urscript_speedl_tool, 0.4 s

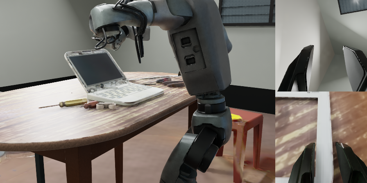R 224 230 1463, -38 63 67, 87 0 49, 25. L 3 -46 1057, 50 -46 73, -2 84 54, 36. Camera 253, 0 21 98, 100 0 0

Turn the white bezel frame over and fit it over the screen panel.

speedl(in_tool([0.016, -0.007, -0.012, 0.01, 0.00, 0.00]), a=5) # right
rq_move(255) # right
speedl(in_tool([0.000, 0.000, 0.000, 0.00, 0.00, 0.00]), a=5) # left
rq_move(142) # left
